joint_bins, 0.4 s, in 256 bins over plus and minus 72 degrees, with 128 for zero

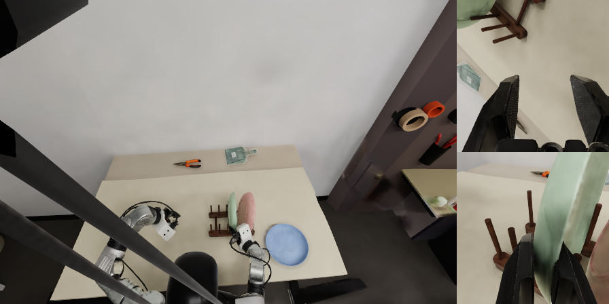R joints -11 -2 -13 -29 0 42 43, 328 -102 115, 82 54 -19, 53 -84 -7, 10. L joints -77 73 -48 10 -5 -32 -72, 323 127 192, 35 -45 -82, -47 67 -57, 37. Camera -111 -56 1020, 70 -4 -71, -3 -100 2

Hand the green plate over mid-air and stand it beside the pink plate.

128 128 128 128 128 127 128 0 128 128 128 128 128 128 128 115
